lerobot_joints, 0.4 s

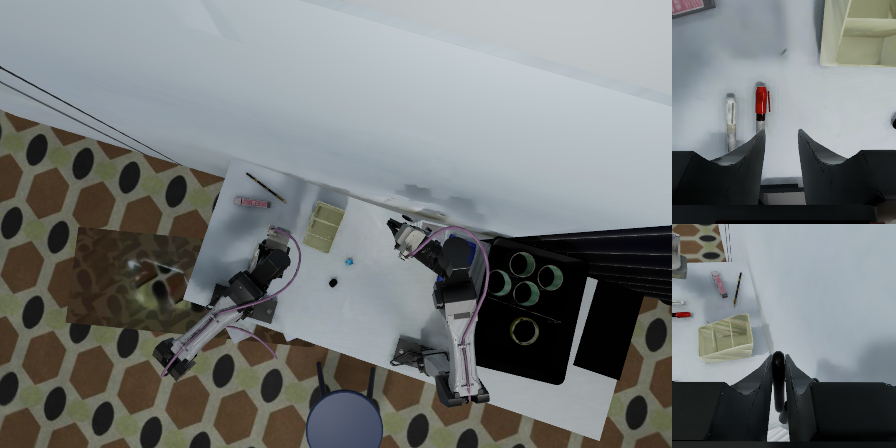R joints 24 91 105 -37 -42 -29, 351 -42 400, 35 89 -29, 93 -30 22, 10. L joints -30 50 41 -52 -14 -24, 182 237 126, 54 -3 -84, -4 -100 0, 30. Camera 251 63 1471, 6 2 -100, 28 -96 -1
{"right_j1.pos": 24.3, "right_j2.pos": 91.1, "right_j3.pos": 105.5, "right_j4.pos": -37.4, "right_j5.pos": -41.7, "right_j6.pos": -29.2, "right_grip.pos": 12, "left_j1.pos": -30.0, "left_j2.pos": 50.0, "left_j3.pos": 41.3, "left_j4.pos": -51.5, "left_j5.pos": -14.3, "left_j6.pos": -23.7, "left_grip.pos": 35}

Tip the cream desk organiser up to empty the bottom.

{"right_j1.pos": 24.3, "right_j2.pos": 91.1, "right_j3.pos": 105.5, "right_j4.pos": -37.4, "right_j5.pos": -41.7, "right_j6.pos": -29.2, "right_grip.pos": 0, "left_j1.pos": -11.0, "left_j2.pos": 50.3, "left_j3.pos": 37.4, "left_j4.pos": -52.0, "left_j5.pos": -2.1, "left_j6.pos": -4.3, "left_grip.pos": 35}
